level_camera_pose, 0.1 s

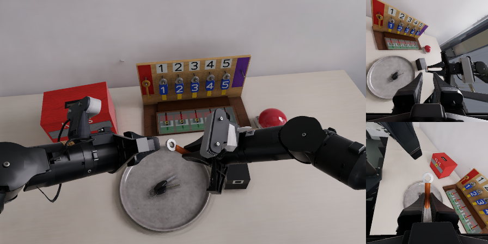R 15 458 273, -78 58 24, 19 -14 97, 11. L -65 393 251, 70 51 50, 69 -68 -26, 25. Camera 698, 0 79 61, 100 0 0
R504614318422558524519486597011 L484598313570551550569432474025

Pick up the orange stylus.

R503611318420556524518484597000
